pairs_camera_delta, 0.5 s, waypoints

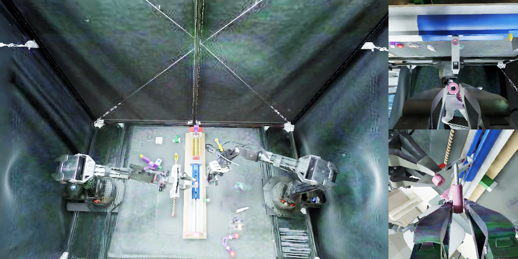R 72 235 1029, -59 68 45, 67 9 74, 12. L -2 259 1042, 85 24 46, 2 -90 44, 16. Camera 1216, 2 -45 -89

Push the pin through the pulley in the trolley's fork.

R: grip=-12 | L: position x=-1 y=+1 z=+10 rotation rx=+0.0 ry=-1.1 rz=+0.3 grip=-16
